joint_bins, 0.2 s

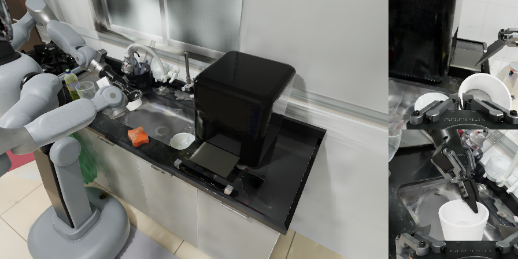R joints 17 -55 -52 136 52 -1 -54, 257 -343 348, 68 46 -58, 72 -57 39, 101. L joints 138 78 -97 -110 -116 2 -8, 312 -322 341, 6 -90 -43, -98 -13 14, 7. Camera -348 -1084 989, 62 41 -67, 54 -84 -1

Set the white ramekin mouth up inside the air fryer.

127 133 124 130 125 126 136 254 128 128 128 128 128 128 128 0
